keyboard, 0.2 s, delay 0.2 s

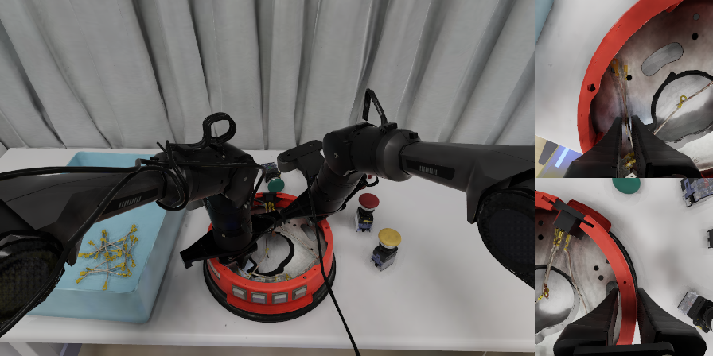R 85 491 455, -12 94 32, 88 -5 47, 18. L -54 500 359, -1 100 8, 87 -3 49, 9. Camera 552, 0 66 75, 100 1 0

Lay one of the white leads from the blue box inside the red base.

R> a1 x5 L> d4 r29 w2 i4 l3 x1
